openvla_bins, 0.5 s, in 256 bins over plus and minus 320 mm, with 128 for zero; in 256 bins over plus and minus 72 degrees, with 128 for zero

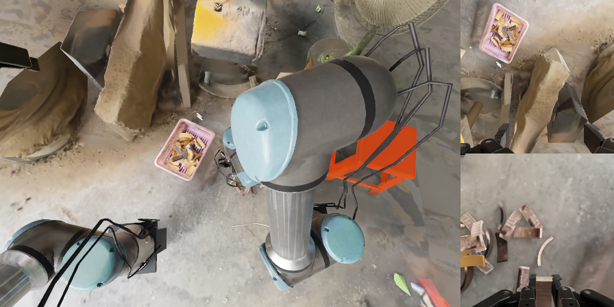R 17 60 932, 1 36 93, -99 10 -3, 22. L -405 -161 373, -6 -22 97, -100 7 -5, 88. Camera 566, 4 -29 -96

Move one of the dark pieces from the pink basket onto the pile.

134 134 125 127 131 135 0 128 128 128 128 128 128 255
